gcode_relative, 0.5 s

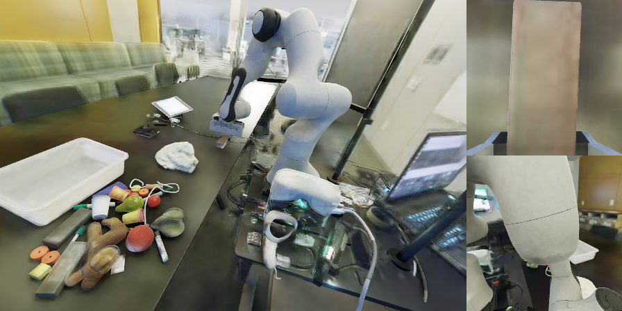R 362 -348 55, -1 2 -100, 100 5 -1, 43. Camera 99 640 587, 16 -83 -54, -95 -28 14

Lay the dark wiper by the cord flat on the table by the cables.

G91 G1 X0.3 Y0.1 Z-14.2 A0.0 B0.0 C0.0 S37.7
